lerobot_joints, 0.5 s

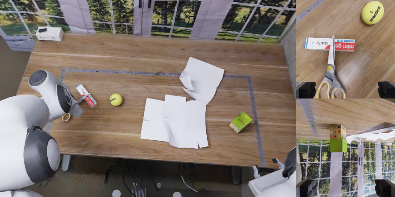R joints -34 27 -39 -154 90 74 50, 273 -480 140, 93 37 0, -37 93 0, 76. L joints 23 13 -9 -136 -15 154 116, 509 369 135, 13 -12 -99, -69 -72 -1, 78. Camera 68 -6 1128, 44 2 -90, 6 -100 0
{"right_j1.pos": -34.2, "right_j2.pos": 26.6, "right_j3.pos": -39.0, "right_j4.pos": -153.5, "right_j5.pos": 89.7, "right_j6.pos": 73.6, "right_j7.pos": 50.1, "right_grip.pos": 98, "left_j1.pos": 22.7, "left_j2.pos": 12.9, "left_j3.pos": -8.7, "left_j4.pos": -136.5, "left_j5.pos": -14.8, "left_j6.pos": 154.0, "left_j7.pos": 116.4, "left_grip.pos": 100}

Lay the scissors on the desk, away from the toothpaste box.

{"right_j1.pos": -34.2, "right_j2.pos": 26.6, "right_j3.pos": -39.0, "right_j4.pos": -153.5, "right_j5.pos": 89.7, "right_j6.pos": 73.6, "right_j7.pos": 50.1, "right_grip.pos": 99, "left_j1.pos": 25.2, "left_j2.pos": 24.7, "left_j3.pos": -7.5, "left_j4.pos": -131.2, "left_j5.pos": -13.9, "left_j6.pos": 158.8, "left_j7.pos": 122.1, "left_grip.pos": 100}
